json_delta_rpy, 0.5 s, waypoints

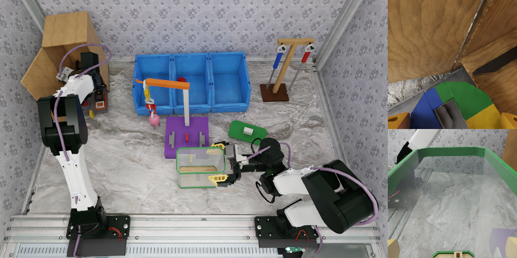R 162 -56 160, -2 100 -4, 100 3 8, 76. L 505 451 85, 34 61 -71, 92 -36 13, 60. Camera -153 -5 943, 49 0 -87, 0 -100 0

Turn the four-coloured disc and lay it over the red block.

{"right": {"position": {"x": 0.0, "y": -2.0, "z": -13.7}, "rotation": {"roll": -2.4, "pitch": 4.4, "yaw": -0.6}, "grip": 0.37}, "left": {"position": {"x": -15.4, "y": 1.1, "z": -26.4}, "rotation": {"roll": 0.6, "pitch": 5.0, "yaw": 1.4}, "grip": 0.58}}
